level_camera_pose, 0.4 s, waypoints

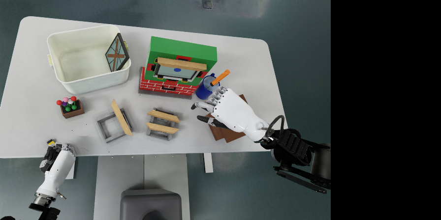R 184 484 160, -74 66 -7, -64 -68 36, 35, tips -65 119 176, -73 174 192, -67 123 143, -86 121 132, -107 126 124. L -231 742 84, -49 65 58, 77 0 64, 35, tips 31 111 191, 33 181 200, 40 128 150, 61 130 141, 82 136 135. Camera 748, 19 93 31, 98 -20 0
R546621290426566493436432536035t500500500i500500500m500500500r500500500l500500500 L442686271451565558577500564035t500500500i500500500m500500500r500500500l500500500

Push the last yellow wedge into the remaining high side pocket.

R546621290426566494436432536038t500501500 L442685271451565558577500564000t500506500i501490499
